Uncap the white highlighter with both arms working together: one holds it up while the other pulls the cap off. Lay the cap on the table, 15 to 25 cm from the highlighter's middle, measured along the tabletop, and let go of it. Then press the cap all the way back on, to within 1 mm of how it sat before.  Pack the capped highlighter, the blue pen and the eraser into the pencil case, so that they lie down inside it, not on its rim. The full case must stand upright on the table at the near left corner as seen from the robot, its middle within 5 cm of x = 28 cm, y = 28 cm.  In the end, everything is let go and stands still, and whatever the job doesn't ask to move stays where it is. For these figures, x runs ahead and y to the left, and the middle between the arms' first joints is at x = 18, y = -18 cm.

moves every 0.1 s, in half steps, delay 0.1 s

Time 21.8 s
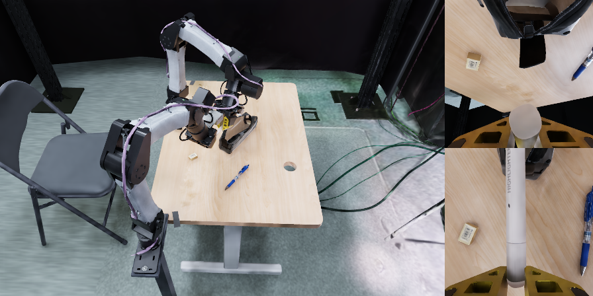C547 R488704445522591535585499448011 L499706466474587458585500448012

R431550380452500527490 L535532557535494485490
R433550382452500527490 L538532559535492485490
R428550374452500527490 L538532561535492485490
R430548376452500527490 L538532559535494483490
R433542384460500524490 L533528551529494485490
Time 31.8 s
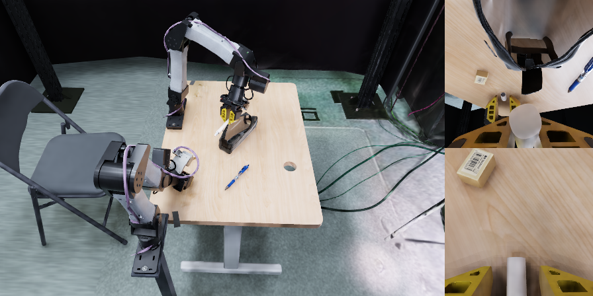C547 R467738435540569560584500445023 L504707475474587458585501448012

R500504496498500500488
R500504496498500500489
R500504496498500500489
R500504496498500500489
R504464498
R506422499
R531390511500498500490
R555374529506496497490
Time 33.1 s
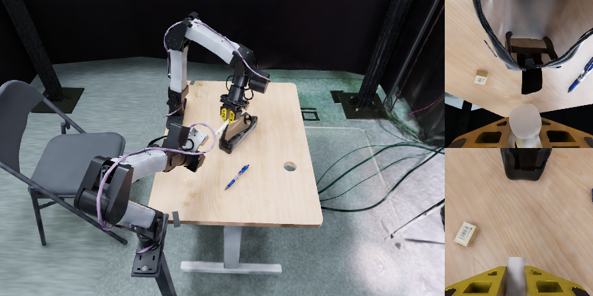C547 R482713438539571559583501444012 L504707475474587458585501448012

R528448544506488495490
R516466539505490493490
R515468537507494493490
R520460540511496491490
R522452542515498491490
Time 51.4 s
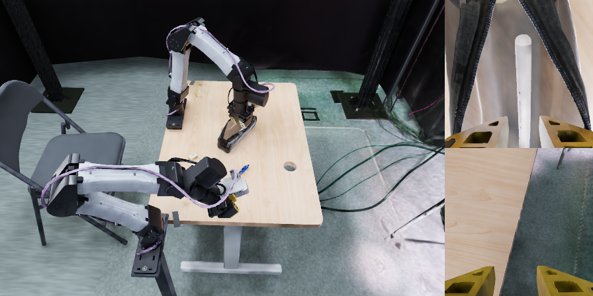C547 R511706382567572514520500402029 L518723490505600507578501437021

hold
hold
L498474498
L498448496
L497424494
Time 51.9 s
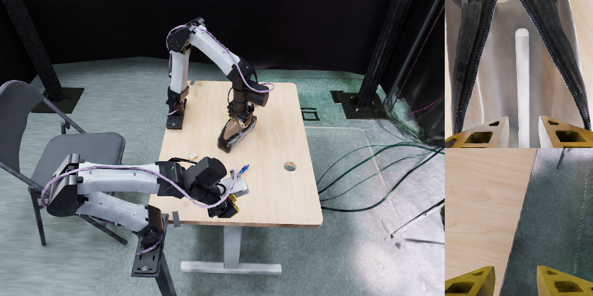C547 R511706382567572514520500402029 L518723490504600508578502437021

L495410494
L485434471504498500500
L477462446508498499500
L473486430512498501500
L479498428514494501500
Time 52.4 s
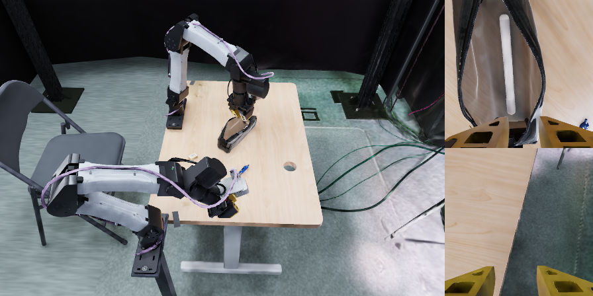C547 R511706382567572514520500402029 L518708482509599507576498435021

L489504429514490499500
L492502432514488497500
L490500431514488495500
L490500431514488495500
L490504433516490497500
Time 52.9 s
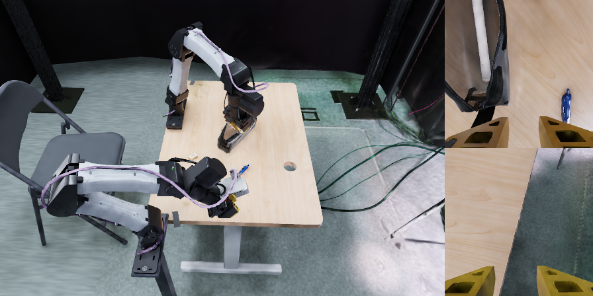C547 R511706382567572514520500402029 L515707464512598512576498435021

L490508433516490497500
L490512433518490496500
L488514439518490496500
L488528441518492496500
L487540449518492498500
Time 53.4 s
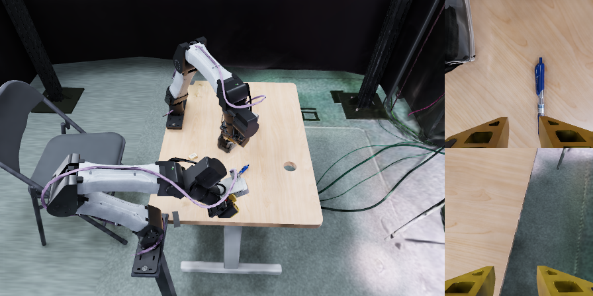C547 R511706382567572514520500402029 L514707446517597517577497437021

L490548455518492498500
L492540475516492501500
L494536482514494499500
L495532488514494499500
L497532484512496499500
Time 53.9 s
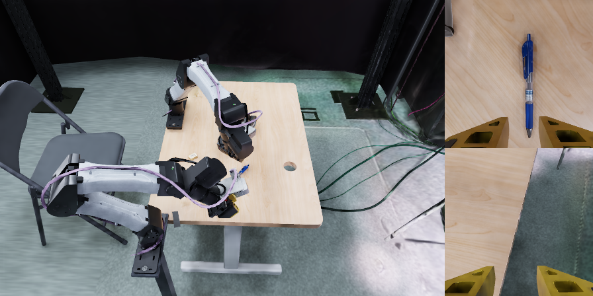C547 R511706382568572514520500402029 L512713436519596522579499439021

L495536484512498501500
L493536493512498503500
L496530496512498501500
L498528498510498501500
L498526496510498501500
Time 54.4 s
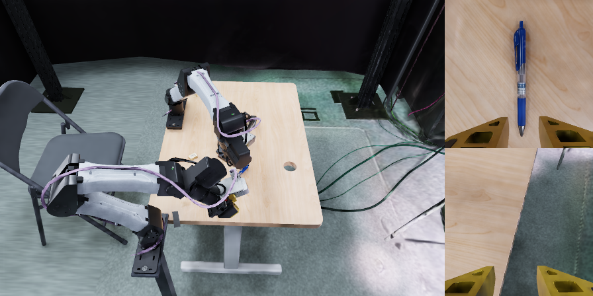C547 R511706382568572514520500402029 L512716431520595524579499439021

L496528496510498501500
L496528498510498503500
L494524505510498503500
L497520508510500503500
L497518510510500503500
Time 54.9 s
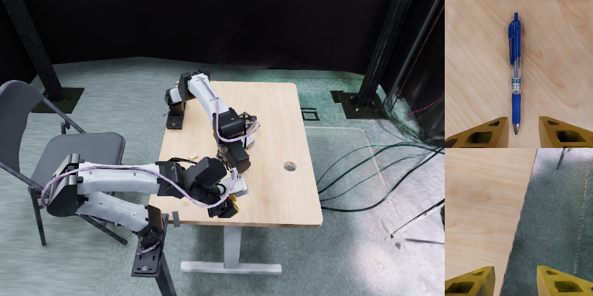C547 R511706382568572514520500402029 L512718429521595525580498440021

L497518510510500503500
L497518510510500503500
L497518508508500503500
L497510506
hold
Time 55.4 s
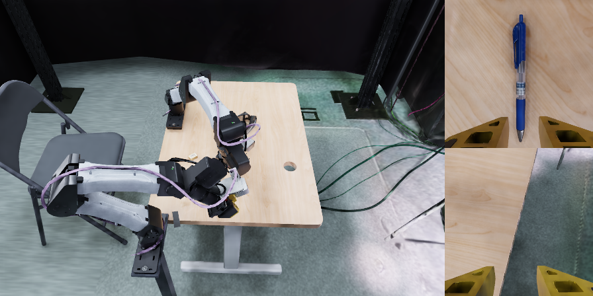C547 R511706382568572514520500402029 L511720430520594528580501440021

hold
hold
hold
R503500470500512500500 L495518494500502500514
R504500437500524500500 L493536491500504500514
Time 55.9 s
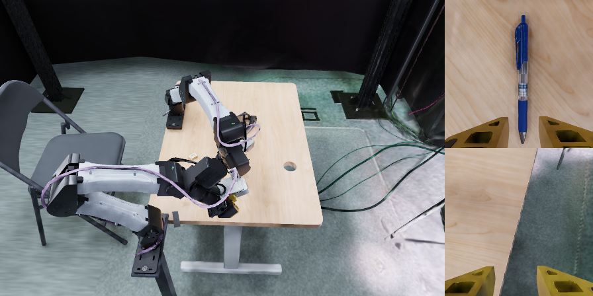C547 R511706382568572514520500402029 L511720430519594529580502440024

R504500433500526500500 L491542491500504500507
R502502436500526502500 L493550487498504500500
R501506442498524504500 L497548484496504498500
R501508444498522504500 L496546482496504498500
R500508456498518504500 L499538486496504498500
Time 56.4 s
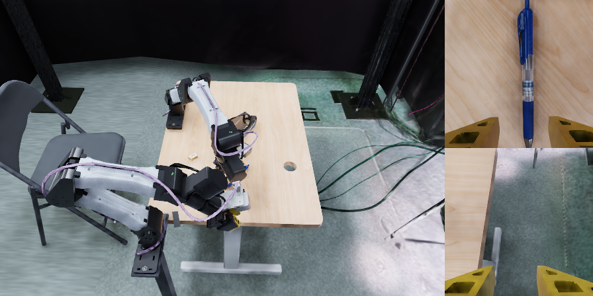C547 R512705368570571500500500400029 L509727430520593530579504438034

R500506478500508504500 L501538488
R499504492 L501540494
R500504498 L503538494
L503530494
L503528494
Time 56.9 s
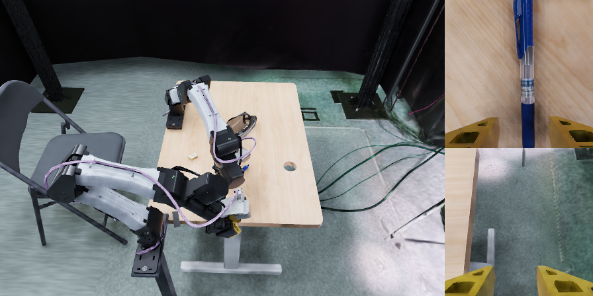C547 R512705364569572496494500400029 L509732428520594529578502437034

L502530498
L502532500
L502534500
L502534500
L502528500
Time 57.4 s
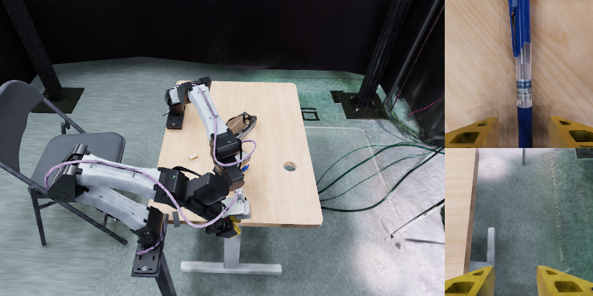C547 R513706364569572496494500400029 L509735428521594528578502437034

L502522500
L502516500
L500514500
L500514502
L500512502
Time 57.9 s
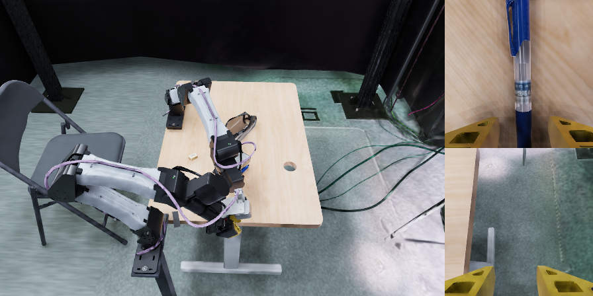C547 R513706364569572496495500400029 L509737428521594528578501437034

L500508500
L500506500
L500506500
L500506500
L500506500
L500506500
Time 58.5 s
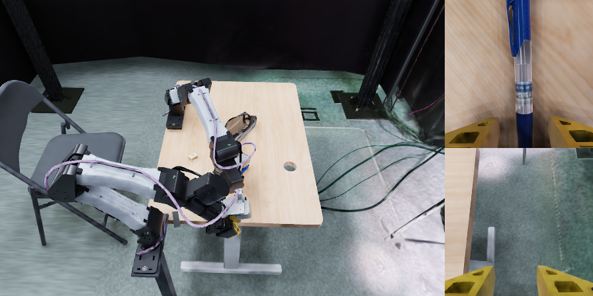C547 R512706364568573497495500400029 L509738428521593528578501437034

L500506500
L500506500
L498506498
L498506498
L498506498
L498506498498500502466
L498506498498500502466
L494506503500500504487
L494504503500500504491
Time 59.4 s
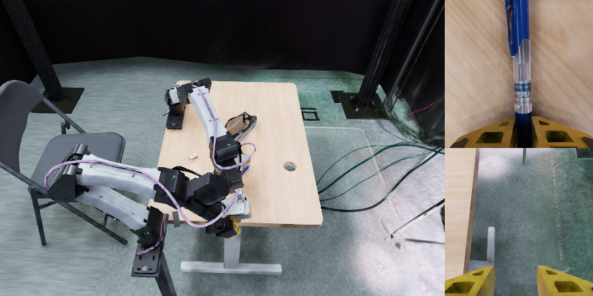C547 R512706364568573496495500400029 L509738427523593528577500436010

L494504503500500504491
L492504503500500504491
L492466503
L494424503
L494384505494498501491
L496350504487498495491
L494336517483498492491
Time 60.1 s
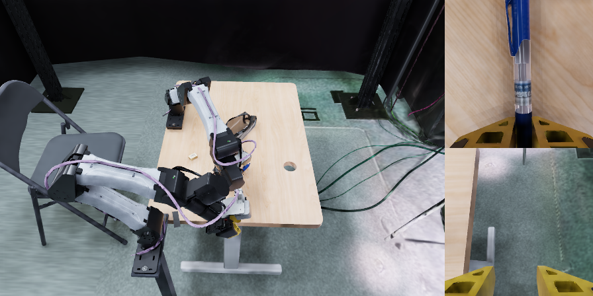C547 R512706364568573496495500400029 L509733427522594527577500436010

L495354514483498492491
L499342516479498490491
L498354542479500494491
L496356569480500498491
L497378595482498502491
